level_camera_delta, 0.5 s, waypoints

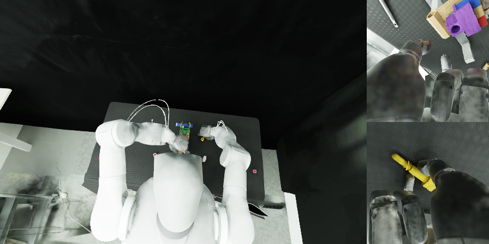R 182 1233 465, 9 99 14, 81 1 -59, 16, tips -40 -84 193, -37 -105 192, -21 -77 97, -3 -80 91, 17 -87 79. L 14 1085 303, 5 100 -2, 100 -5 0, 27, tips -44 83 194, -42 116 194, -20 80 100, 0 82 92, 19 85 84. Camera 1242, 2 90 43, 100 -2 0

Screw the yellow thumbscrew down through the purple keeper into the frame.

R500502500500500500484t502497498i501503498m500500500 L500500500500500500502t500500500i500499500r500500500l500500500
